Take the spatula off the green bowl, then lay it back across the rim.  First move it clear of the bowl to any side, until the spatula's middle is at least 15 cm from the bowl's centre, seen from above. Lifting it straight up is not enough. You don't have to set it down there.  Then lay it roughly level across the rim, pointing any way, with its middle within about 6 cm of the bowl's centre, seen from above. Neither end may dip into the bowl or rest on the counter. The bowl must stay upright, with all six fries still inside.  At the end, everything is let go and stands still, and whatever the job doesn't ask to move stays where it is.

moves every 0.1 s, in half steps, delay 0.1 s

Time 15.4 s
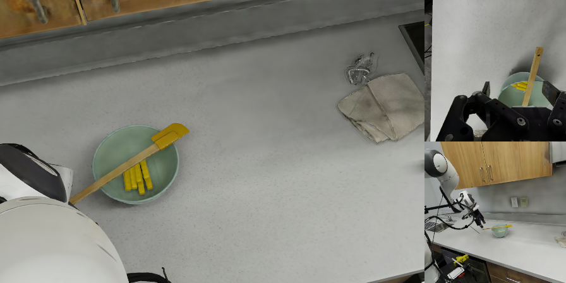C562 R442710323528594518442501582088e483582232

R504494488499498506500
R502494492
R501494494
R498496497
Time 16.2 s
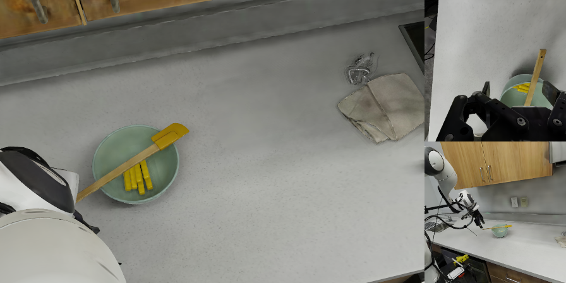C562 R443710321525595518441500581088e483580230

hold
hold
hold
hold
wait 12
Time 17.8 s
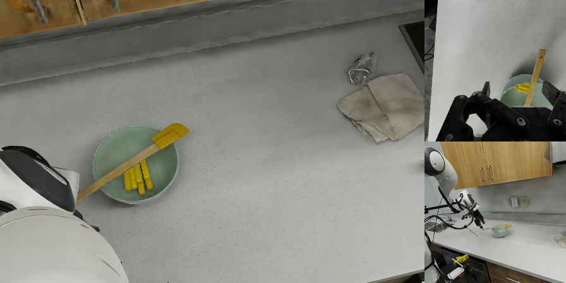C562 R442710322525595518441500581088e483580230

done
